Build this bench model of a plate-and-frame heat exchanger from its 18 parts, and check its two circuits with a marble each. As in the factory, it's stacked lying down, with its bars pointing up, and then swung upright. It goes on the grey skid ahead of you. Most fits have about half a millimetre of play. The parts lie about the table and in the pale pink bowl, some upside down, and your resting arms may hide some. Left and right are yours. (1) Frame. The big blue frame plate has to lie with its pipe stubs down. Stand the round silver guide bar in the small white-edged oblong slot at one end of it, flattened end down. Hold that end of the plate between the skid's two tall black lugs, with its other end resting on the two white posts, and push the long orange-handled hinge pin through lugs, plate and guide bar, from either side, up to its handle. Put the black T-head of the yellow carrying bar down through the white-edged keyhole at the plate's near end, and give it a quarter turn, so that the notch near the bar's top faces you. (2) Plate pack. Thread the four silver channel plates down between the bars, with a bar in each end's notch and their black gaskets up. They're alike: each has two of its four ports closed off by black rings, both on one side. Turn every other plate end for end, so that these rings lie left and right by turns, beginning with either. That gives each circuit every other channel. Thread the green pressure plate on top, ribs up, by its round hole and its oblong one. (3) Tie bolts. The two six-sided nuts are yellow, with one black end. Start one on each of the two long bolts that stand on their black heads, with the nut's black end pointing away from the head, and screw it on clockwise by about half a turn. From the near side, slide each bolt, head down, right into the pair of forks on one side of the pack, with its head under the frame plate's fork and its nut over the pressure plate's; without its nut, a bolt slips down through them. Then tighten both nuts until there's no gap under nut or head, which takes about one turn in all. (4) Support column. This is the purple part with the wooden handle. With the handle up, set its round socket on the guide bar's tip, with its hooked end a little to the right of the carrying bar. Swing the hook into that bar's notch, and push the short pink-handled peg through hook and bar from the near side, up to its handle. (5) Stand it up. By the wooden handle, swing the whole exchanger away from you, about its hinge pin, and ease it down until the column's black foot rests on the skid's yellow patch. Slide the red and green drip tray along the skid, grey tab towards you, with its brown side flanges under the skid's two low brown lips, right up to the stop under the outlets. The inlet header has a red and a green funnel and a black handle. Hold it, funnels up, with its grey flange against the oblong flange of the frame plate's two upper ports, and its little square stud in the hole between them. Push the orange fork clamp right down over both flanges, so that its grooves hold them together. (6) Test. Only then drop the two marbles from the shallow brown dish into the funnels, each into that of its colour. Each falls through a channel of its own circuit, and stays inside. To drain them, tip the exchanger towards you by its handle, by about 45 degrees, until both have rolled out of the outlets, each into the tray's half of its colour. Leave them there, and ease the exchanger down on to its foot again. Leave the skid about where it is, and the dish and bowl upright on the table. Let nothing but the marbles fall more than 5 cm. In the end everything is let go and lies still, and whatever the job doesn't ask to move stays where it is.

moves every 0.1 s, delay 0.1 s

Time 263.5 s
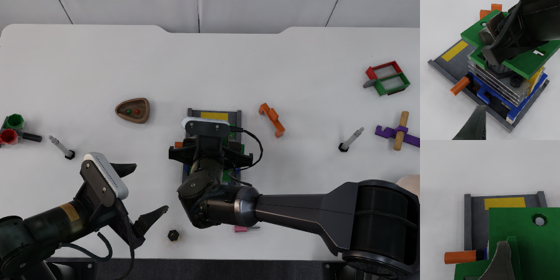C567 R502672326510567574599497490062 L473651292564558550563496423093

R495500497
R495500497
R495499496
R495499497
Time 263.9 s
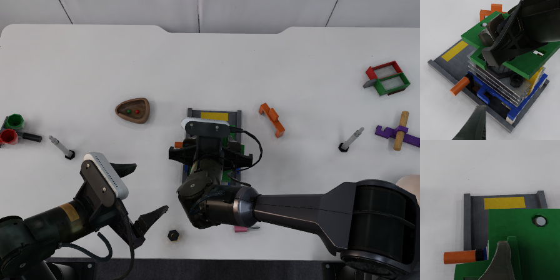C567 R502672326510566574599497489062 L473651292564558550563496423093

R496499497
R497499498
R498499499
hold
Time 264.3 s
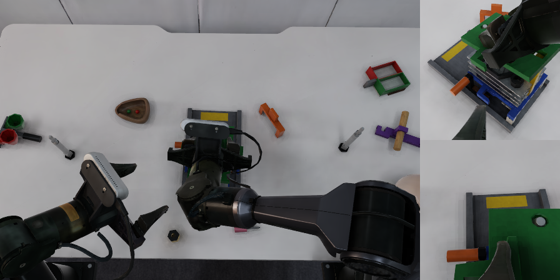C567 R502672325509566574599498489062 L473651292564558550563496423093

hold
R499509499499497500490
R500518499499494500490
R500514498503494497490
R501511497502496497490
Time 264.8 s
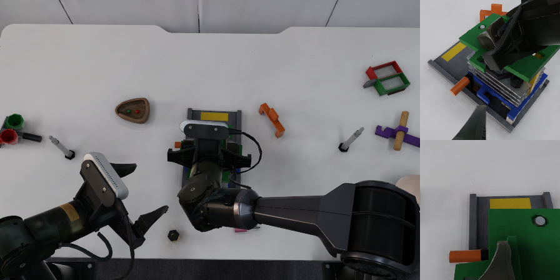C567 R501673326506564577600498494062 L473651292564558550563496423093

R501510496
R502510498
R502510498
R503510498
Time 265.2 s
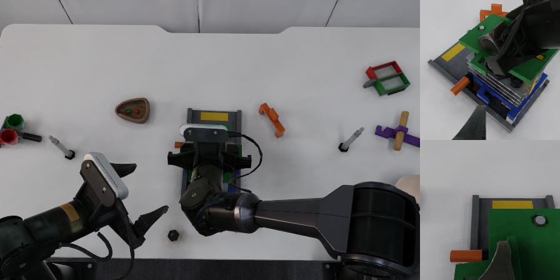C567 R501673326505563577600498495062 L473651292564558550563496423093

R503510498
R502509498
R502509498
R502508498
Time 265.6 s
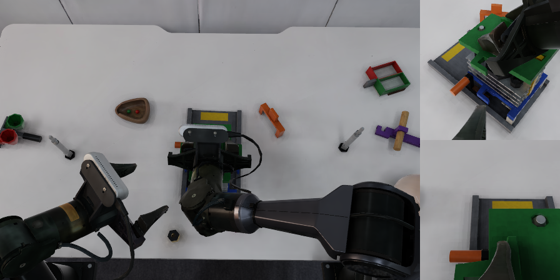C567 R501674326505563578600497496062 L473651292564558550563496423093

R502508498
R502508498
R502508498
R502508498
R502508498
R502508498
R502508498
R502508498
R502507498
R503507498
R503507498
R502506498
R502506498
R502506498
R502506498
R502506498
R502506498
R501505499
R501505499
R501505499
R501505499
R501504499
R501504499
R501504499
R501504499
R501504499
R501504499
R501504499
R502501498501500498490
R502501498
R502502499
R502502499
R502502499
R502502499
R502502499
R502502499
R502502499
R502502499
R502502499
R502502499
R502501499
R502502499
R502502499
R502501499502500499490
R502500499504500499490
R503500499503501499490
R502500499503501499490
R503500499503500499490
R502500499503500499490
R502501499503500499490
R502500499503501499490
R502500499503501499490
R503500499503500499490
R502500499503500499490
R502501499503500499490
R502500499503501499490
R502500499503501499490
R503500499503501499490
R502499500502500497490
R502499500502500497490
R502500500502500497490
R502500500502500497490
R502500499502500497490
R502500499502500498490
R502500499
R502500500
R502499500
R502499500
R502500500
R502499500
R502499500
R502499500
R502500499
R502499499503500498490
R503497499504500498490
R502497499504500498490
R502498499504500498490
R502498499504500498490
R503498499504500498490
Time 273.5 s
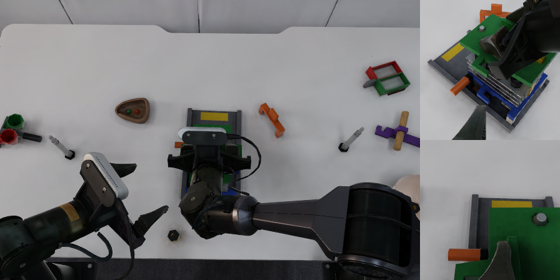C567 R501674325505562579600496497062 L473651292564558550563496423093

R503498499503500499490
R502498499503500499490
R502498499503500498490
R502498499504500498490
R502498499503500499490
R502498499503500499490
R502498499503500499490
R502498499503500499490
R502498499503500499490
R502501499500500498507
R503504500498499499500
R503504500497499499500
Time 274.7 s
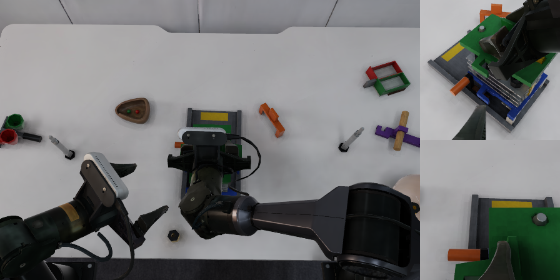C567 R501674325505561579600495497062 L473651292564558550563496423093

R504505500495499500500
R503505500492499501500
R502505499489499501500
R502505499487499501500
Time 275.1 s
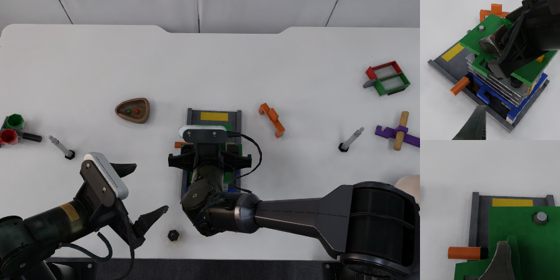C567 R501674326504565576600496498062 L473651292564558550563496423093

R501505498485499501500
R500504498485500501500
R501503498485500500500
R501503498485500500500
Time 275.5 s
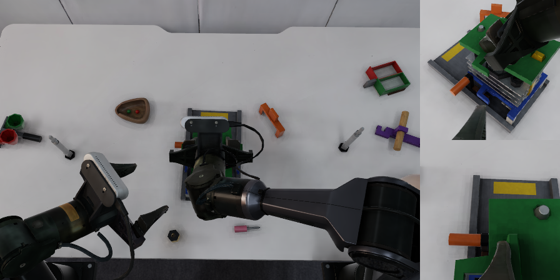C567 R501675326503576565600497499062 L473651292564558550563496423093

R503502498486500499500
R504501498486500499500
R504501498486500499500
R504500498486500499500
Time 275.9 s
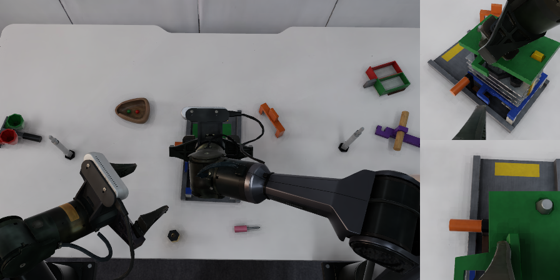C567 R501676325502585553600498500062 L473651292564558550563496423093

R504500498486500499500
R505499498486500498500
R505499498491500497500
R505499498495500497500
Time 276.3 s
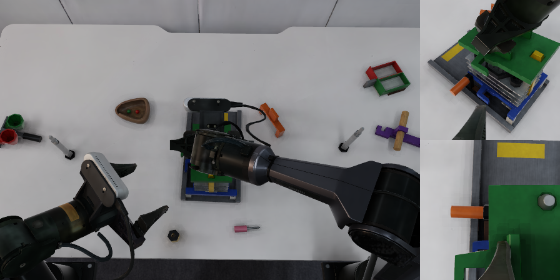C567 R501676325501592540600500499062 L473651292564558550563496423093

R505499498498500496500
R505499498499500496500
R505499498499500496500
R505499498499500496500
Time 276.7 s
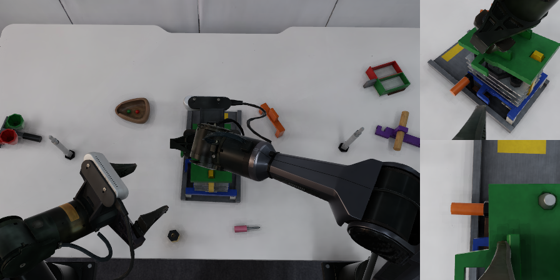C567 R501676325500592539600500499062 L473651292564558550563496423093

R505499498499500496500
R505499499499500496500
R505499498499500496500
R505499498499500496500
R505499498499500496500
R505499498499500496500
R505499498499500496500
R503498500502499497490
R502497501505499497490
R502497500507499497490
R502497499508499497490
R502496499508499497490
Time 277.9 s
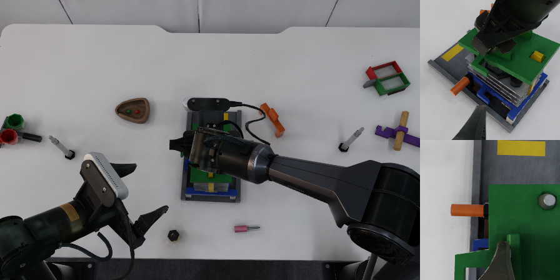C567 R501676325501590543600499499062 L473651292564558550563496423093

R502496499508499498490
R503498499506500498490
R503501499504500498490
R503503499502500498490
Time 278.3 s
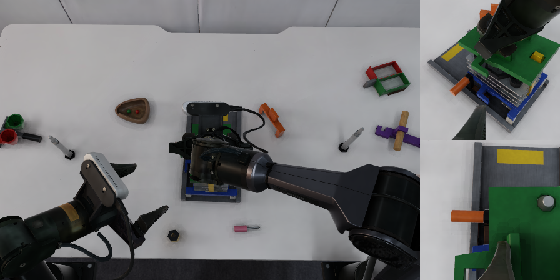C567 R501676325501588548600499499062 L473651292564558550563496423093

R503505499
R503505499
R503504499
R503504498
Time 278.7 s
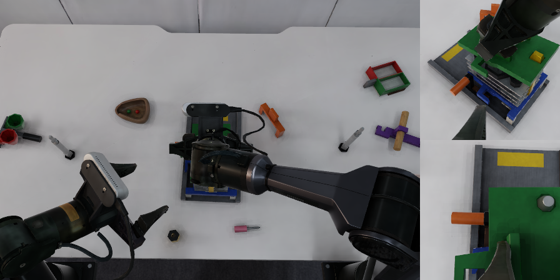C567 R501677325501587550600499500062 L473651292564558550563496423093

R503502498
R503502499
R504502499
R503502499
R503501499
R504501499
R503501499
R503501499
R503501499
R504501499
R504499499502501497490
R505497498504501497490
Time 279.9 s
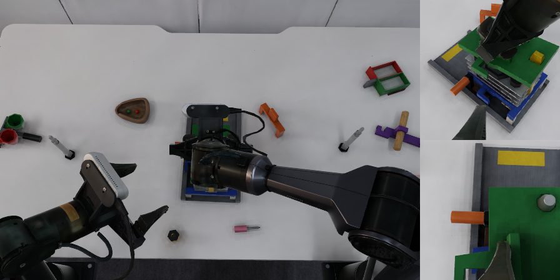C567 R501677325501587549600499500062 L473651292564558550563496423093

R506497497505502497490
R507496497506503497490
R506497498506502497490
R505498500507502498490
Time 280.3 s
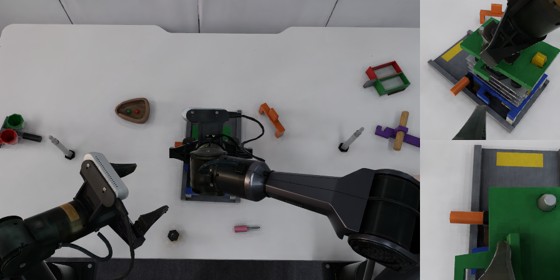C567 R501678324502585553600498499062 L473651292564558550563496423093

R505499501505502498490
R503498501504501499490
R502495502504500499490
R502494502504500499490
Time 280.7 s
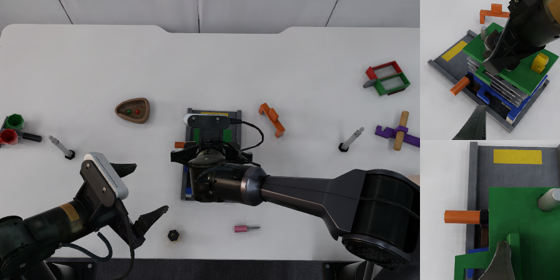C567 R501682324503584554600498498062 L473651292564558550563496423093

R502492502504500499490
R502490502504500499490
R502488502503500499490
R502487502503500499490
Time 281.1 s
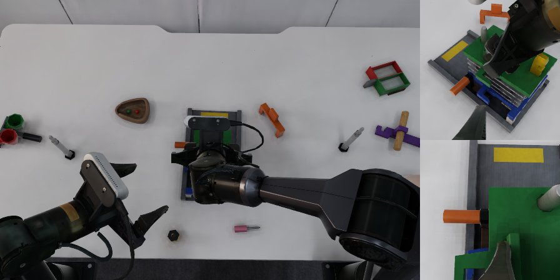C567 R501683324503584555600498498062 L473651292564558550563496423093

R502487502503500499490
R502487502503500499490
R502488502503500499490
R502488501503500499490
R502489501
R502490502
R501492502
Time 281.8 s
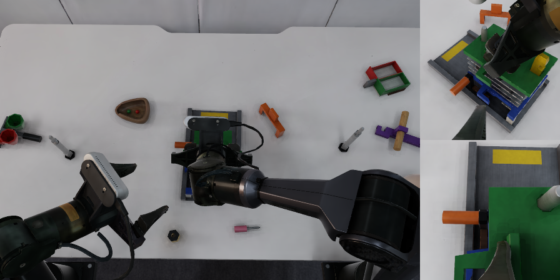C567 R502683324503583556600498497062 L473651292564558550563496423093

R501493501
R501494502
R501496501
R500498501
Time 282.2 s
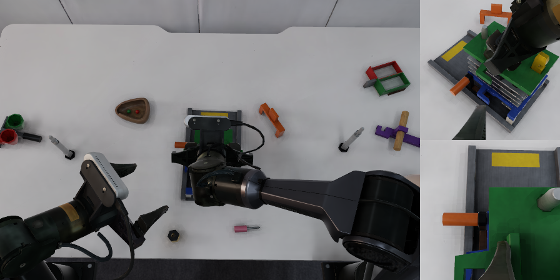C567 R502681324503583556600498497062 L473651292564558550563496423093

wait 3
R500502501
R500505501
R500505501
R500508501
R500510501
R500513501
R500515501
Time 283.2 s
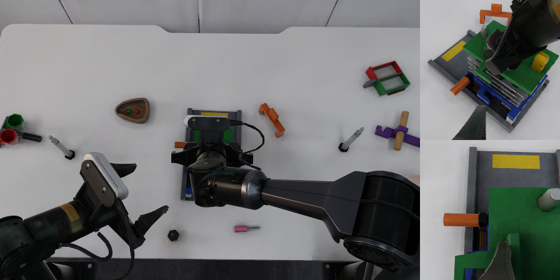C567 R502681324503582557600498498062 L473651292564558550563496423093

R500515501
R500515501
R500514500
R500514500
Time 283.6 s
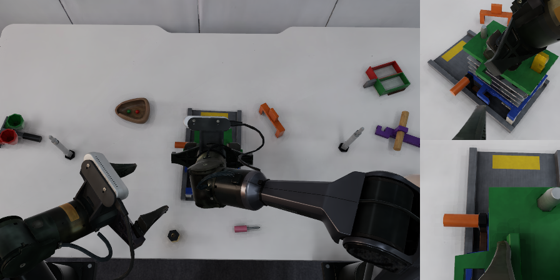C567 R502682324503582557600497498062 L473651292564558550563496423093

R500511501
R500507501
R501503500
hold
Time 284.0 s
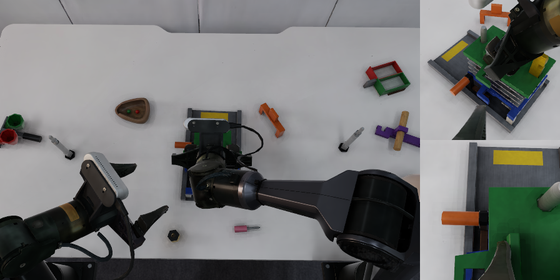C567 R502684324503582557600498498062 L473651292564558550563496423093

hold
R501501500500501500514
R501501500500501500514
R500500500500501500510
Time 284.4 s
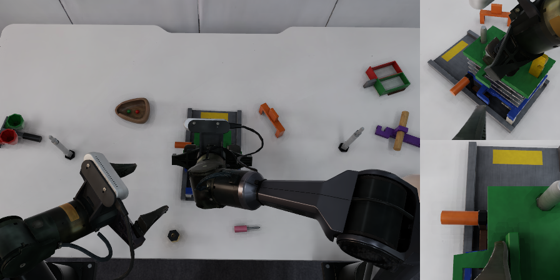C567 R502684324503582557600498498074 L473651292564558550563496423093

hold
hold
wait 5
R501491493500499498500 L500500500500500500460
R501481486500499497500 L500500500500500500460
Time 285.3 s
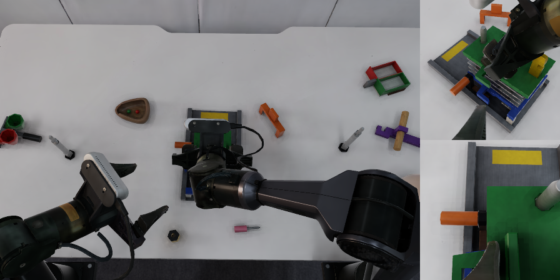C567 R502684323504582557600497497075 L473651292564558550563496423080

R501474482500499497500 L500500500500500500466
R499466481 L500499500500500500485
R497461483 L500500500500500500495
R497460484502499502500
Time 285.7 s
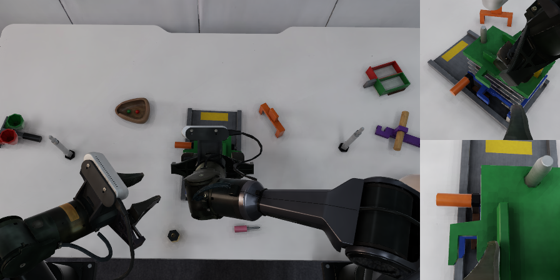C567 R503678316508583556600492498075 L473651292564558550563496423046

R505462485499494503500
R513465486495490503500
R522470488493484504500 L504509498499504507500
R529477489492481505500 L508518496497509513500
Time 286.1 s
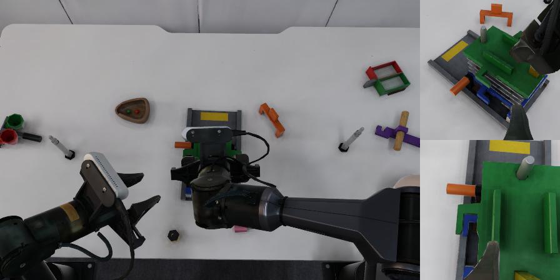C567 R505668311502585552600494507075 L473652292564559549563497423046

R530482490494478507500 L510523494497512518500
R526483490496477509500 L510524493497514520500
R524482490499476511500 L510524491496514520500
R522481490502477512500 L508524491496515520500
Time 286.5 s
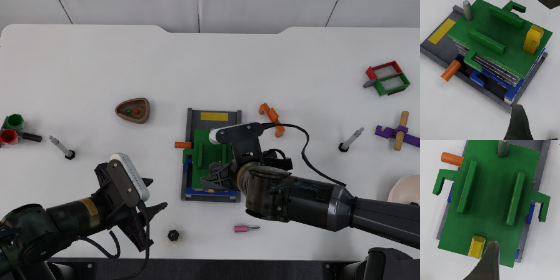C567 R517665307486589543596501529075 L476660291555574538553504415046

R521481490507478513500 L507524490496516520500
R519481490510479514500 L506524490497516519500
R518481491514481514500 L505524489497516519500
R517480493516482513500 L503525489496516520500
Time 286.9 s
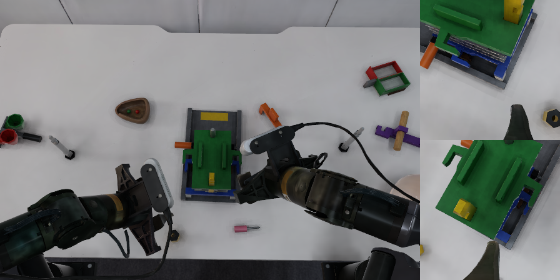C567 R525661302466584542586510550075 L478669288543587525537508407046

R516480494520485512500 L502524489496517519500
R516480496522486512500 L501524489496517519500
R516481497524489510500 L500524488496517519500
R516480498526490509500 L499524488496517519500
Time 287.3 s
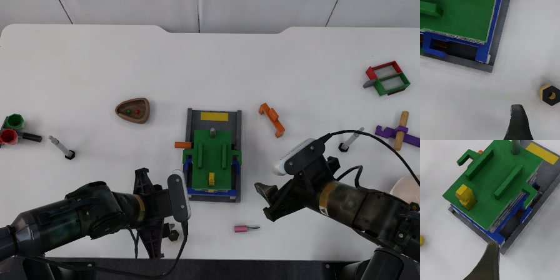C567 R532658300451571550576508564075 L479677284527595513519508402046

R509483500519494507500 L497525488495517519500
R503486502513496504500 L496526488495518519500
R499487503507498504500 L495526488495516517500
R499489503505499503500 L495524490496514514500
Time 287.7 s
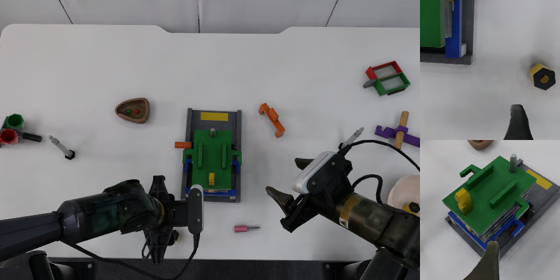C567 R534656299445562556573503568075 L479686281509600504500504400046

R499490502505499503500 L495520492497512512500
R498490501504499504500 L497513495498509508500
R498492502503500503500 L498510497499505504500
R499495502 L499510499500503502500
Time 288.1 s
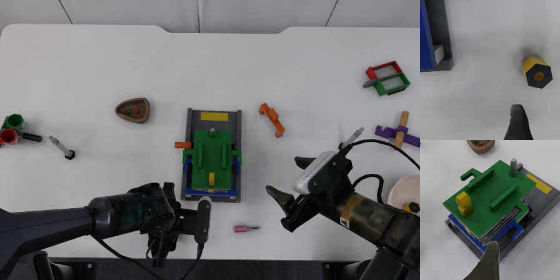C567 R534654300444560557572503569075 L478692279501600500491500400046

R500497501 L499510499
L499510499
L498510499
L498510499
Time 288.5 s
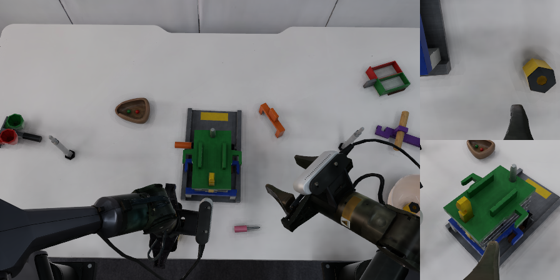C567 R534654300443559557572503569075 L479695279500600500491500400046

L498510499
L498507499
L497505499
L497503499
